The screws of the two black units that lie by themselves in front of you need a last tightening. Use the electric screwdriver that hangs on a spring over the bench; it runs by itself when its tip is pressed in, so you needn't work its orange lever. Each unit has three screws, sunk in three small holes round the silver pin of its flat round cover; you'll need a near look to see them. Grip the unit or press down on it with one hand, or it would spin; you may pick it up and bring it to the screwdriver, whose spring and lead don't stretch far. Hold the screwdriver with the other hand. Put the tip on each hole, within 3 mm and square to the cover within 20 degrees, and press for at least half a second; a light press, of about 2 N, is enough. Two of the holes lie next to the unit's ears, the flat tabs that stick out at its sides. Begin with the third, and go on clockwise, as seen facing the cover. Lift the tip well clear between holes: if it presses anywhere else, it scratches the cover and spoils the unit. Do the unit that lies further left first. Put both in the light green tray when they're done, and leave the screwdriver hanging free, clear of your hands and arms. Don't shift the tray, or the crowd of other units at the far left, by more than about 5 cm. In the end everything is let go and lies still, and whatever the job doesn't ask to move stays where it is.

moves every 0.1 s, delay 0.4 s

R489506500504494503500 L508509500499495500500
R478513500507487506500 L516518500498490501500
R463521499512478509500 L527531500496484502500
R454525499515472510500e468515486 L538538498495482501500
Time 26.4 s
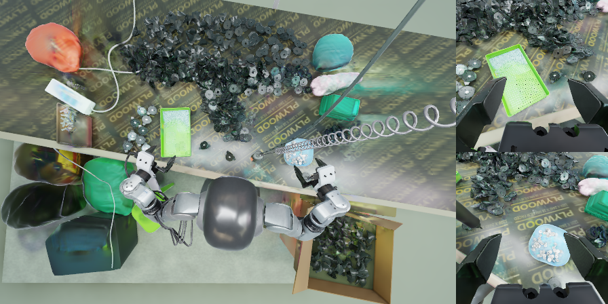C587 R575662249474560575595502531082e569657186 L439663260541556572589495454082e434663198

R448529498517468512500e470512489 L548537501498479498500e458347498
R445528499519466513500 L552535507502470492500e445391576
R446526499519467513500 L549539507503461490500e454484614
R448527497518469511500 L539552492496453491500
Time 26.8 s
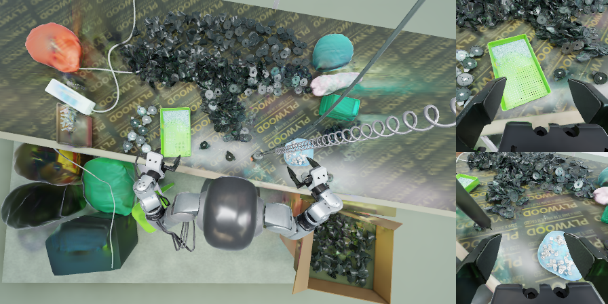C587 R567667249458550576589506545082e562663184 L442673259526564572594500467082e435658194

R459521496514475509500 L522559478487453499500e524611526
R467514497512481509500 L535567469481466502500e549612508
R481506498507489506500 L539553471483486504500
R490501498504495503500 L519536479489491507500
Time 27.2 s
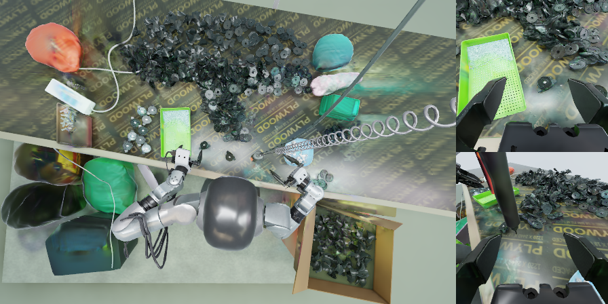C587 R549678249426526562565506576082e554667184 L460682266516558580598498482082e424635201

R496497499e509494496 L508515493496496505500
R497496500e508494496 L504504498
R498496500 Le503501496
R497496500 L502498500e503501496
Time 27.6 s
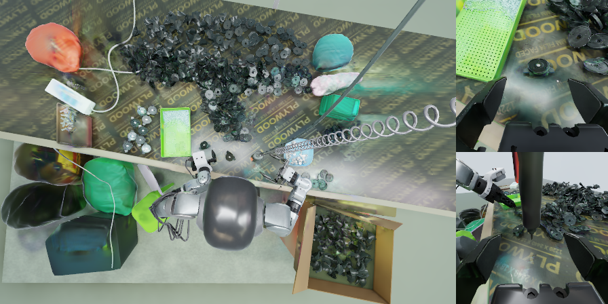C587 R539684248413514548549501587082e555668186 L470700260485569571597496524082e435667206

R499497499 L502496502
R499497500 L502496502
L502497500
hold
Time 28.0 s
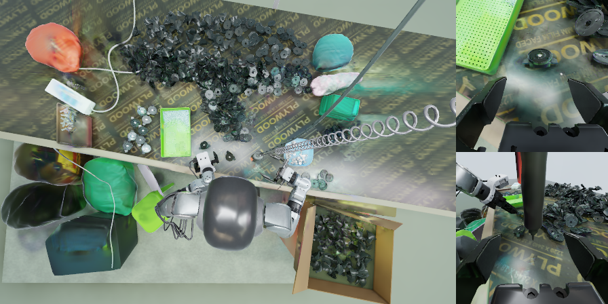C587 R539684248413513547548501588082e557667186 L471703259481571568596501527082e439670206

hold
hold
hold
R491502505 L499508509505500501500
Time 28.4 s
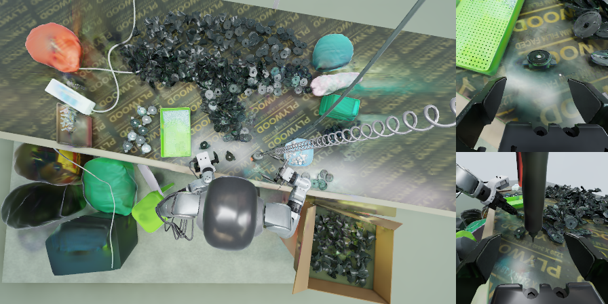C587 R538683248413512547547500588082e557667186 L472703259481570569596500527082e440670205

R482503511 L498515517509501502500
R475505515 L495521523510501503500
R473505516e503501506 L494521524508501503500
R474504514e505500505 L493519523505500502500e509507504
R475504511 L492517521e508506505
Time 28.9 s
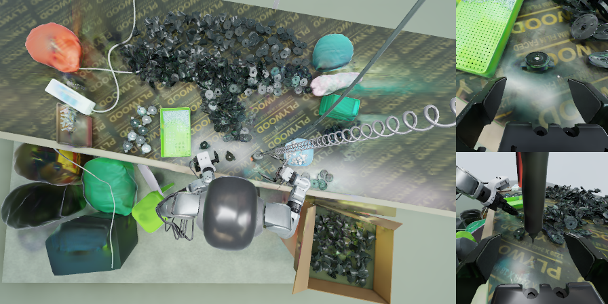C587 R537683249413512547548500588082e557667186 L472704261482568571597499526082e440671205

R484502507 L494510513
R492502503 L495505507
R497501501 L498502501
R498500501 L499501501
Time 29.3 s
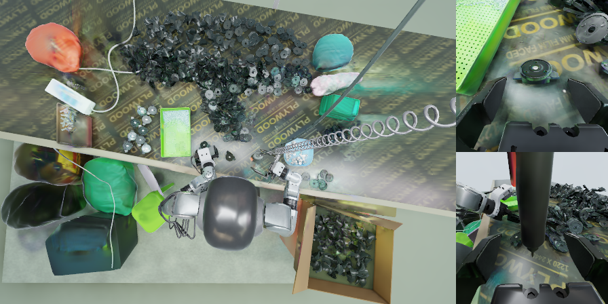C587 R529684254413513547548500588082e557668187 L471711268481561577597499524082e442672206

R498500501
R498500501
hold
hold
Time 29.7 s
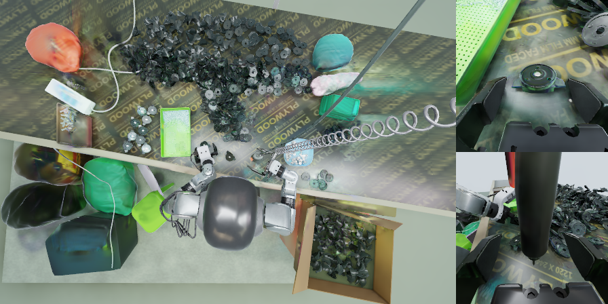C587 R526685255413513547547500588082e557668188 L470713270480561577597500524082e443673207

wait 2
R500500500500500500460 L500501500500500500460
R500500500500500500460 L500501500500500500460
R500500500500500500460 L499501499500500500460
R500500500500500500460 L499500499500500500460
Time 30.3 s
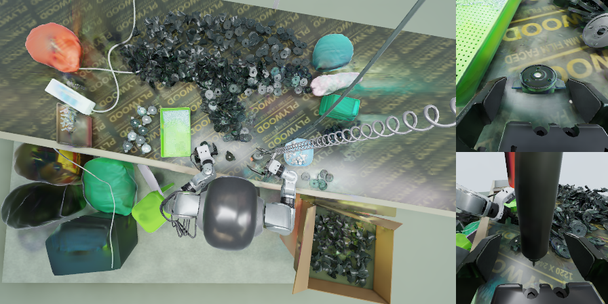C587 R526685255413513547547500588082e556668188 L470713271480561577597500525082e443673207

R500500500500500500464 L499500499500500500460
R500500500500500500466 L499500500500500500460
R500500500500500500466
R500500500500500500466
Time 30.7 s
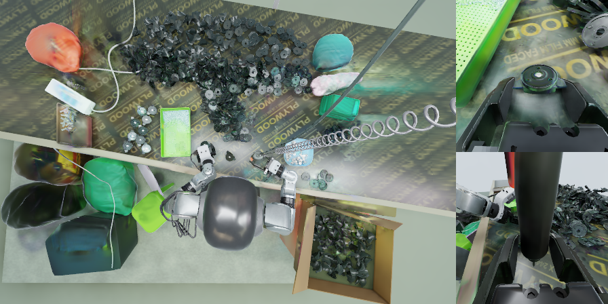C587 R526685256413513547547500588036e556668188 L470713271481561577597499525060e443673207

L500490500
L500479500
L505461500501504499490
L508450500501507498490
L521461499504520496490
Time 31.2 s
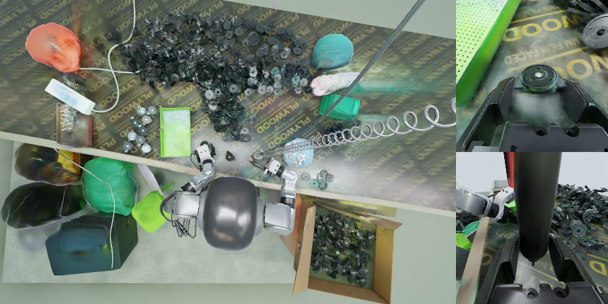C587 R526685256413513547547500588035e556668188 L469712271480561577597500525060e443673207

Re506497500 L532478499507531494490e482484498
R500486501e510493498 L537493498509537494490e483483496
R499473501 L539496499510538494490
R489471511500500504490 L537497500511538494490
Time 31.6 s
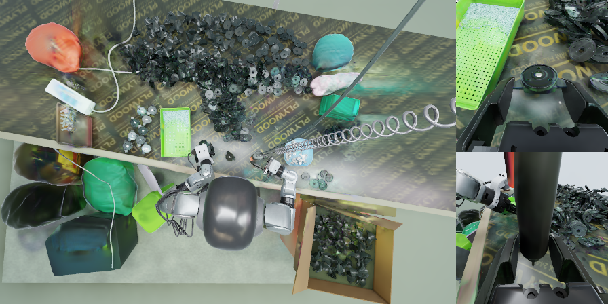C587 R526685256413513547547500588035e557668188 L471700271485560579598499519060e438670209

R482478522499501506490 L538499497509538494490
R476487528498501508490 L537498497510538494490
R474492528498500508490 L537498497509539494490
R476496526498500507490 L536500496509539494490
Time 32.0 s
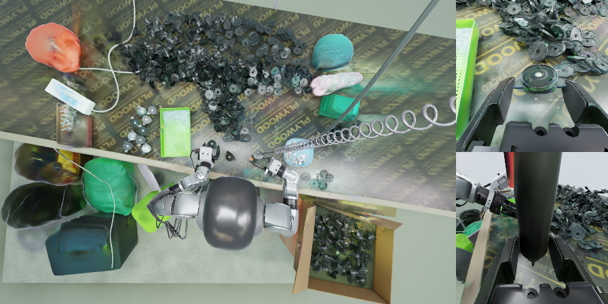C587 R525680256412513546547500588035e559667189 L483697270525552582597493475060e432664210

R479500524497500506490 L535501495509538494490e508509518
R488502514497500503490 L533501494508537495490e513513519
R495503506 L530501495508535495490
R499503501 L522500499508528497490
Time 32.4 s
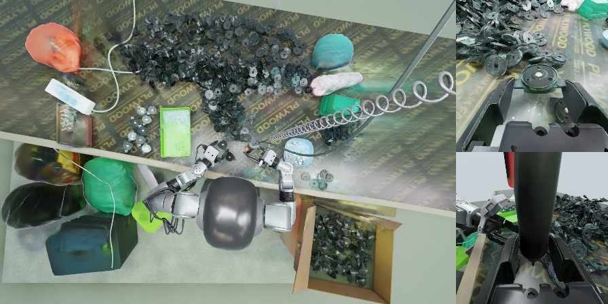C587 R517674266412506547547504588035e558670196 L496697269564540565574491433060e430662215

L516502498505521497490
L509501498503511499490
L504499500501504499490
L501498501
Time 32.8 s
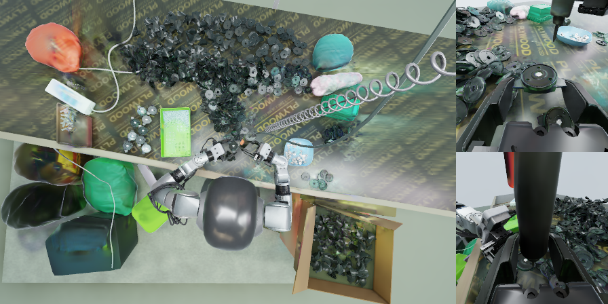C587 R513674270411503546546508588035e556672201 L508697268589529534537495407060e434666222

L501497503
L501497503
L501497503
L501497503
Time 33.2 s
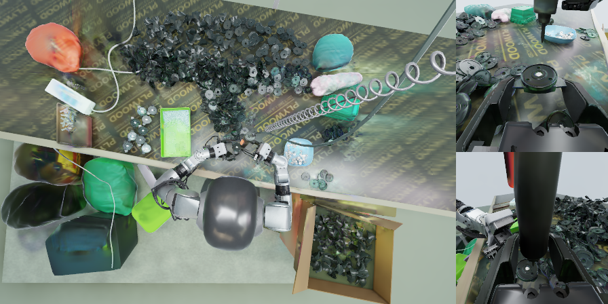C587 R513674270412503546547508588035e556672201 L511698267593528522524497403060e436667226

L501497502
L500498502
L500498501
hold
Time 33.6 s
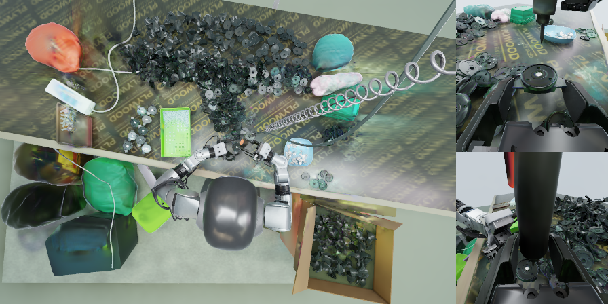C587 R513675271412503547547508588035e556672202 L511698267594527522524497403060e436667226

hold
hold
hold
hold
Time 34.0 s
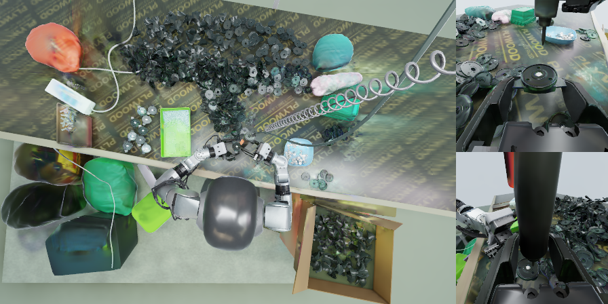C587 R513675271412503546547508588035e557672202 L511697267594527523524498403060e437667226

R499502500
R499505500
R498507501499500500490 L500499501501501499490
R497507501 L501497501
R497504501 L501496501502500498490
R498502500 L502495500502500497490
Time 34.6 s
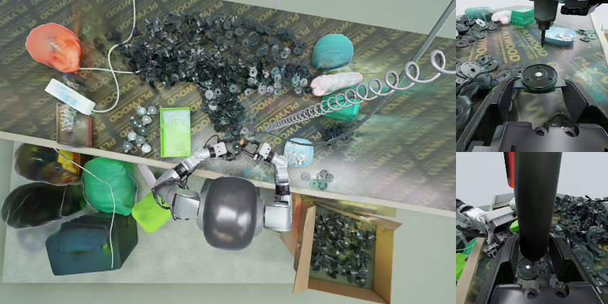C587 R513675271412504547547508588035e556672202 L512697267594527522524498403060e437667226

L501494500502500497490
L501497499
hold
hold
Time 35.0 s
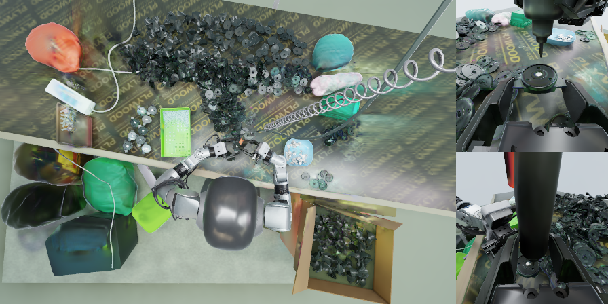C587 R512677271412505547547509588035e556673202 L512696267594525522523499403060e437667227

hold
hold
hold
hold
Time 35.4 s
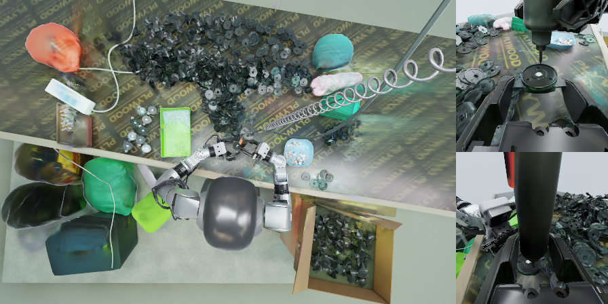C587 R512678271412505547547509588035e556673202 L512695268595523523523500403060e437668227

hold
L501499500501500499490
R500500500 L501497500
L501496501502500498490
L500496501
L500495501502500498490
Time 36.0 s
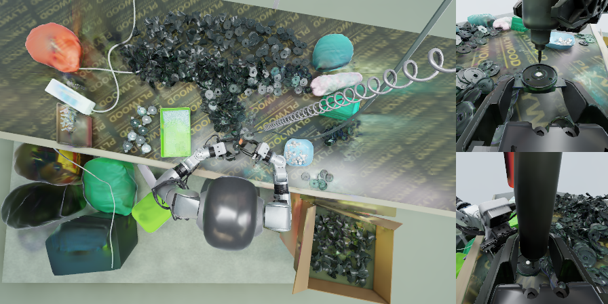C587 R512677271412504547547509588035e556673202 L512695267595523523523499403060e437668226

L501495500502500498490
L501495500
L501496501
L501496501
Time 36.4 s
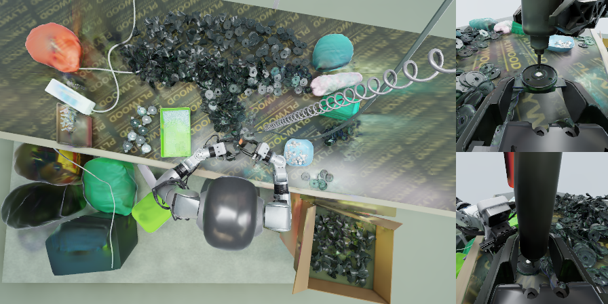C587 R512677271412504547547509588035e556673202 L512693268595521523523501403060e437668226

L501496501
L501496501
L501496501
L501496501
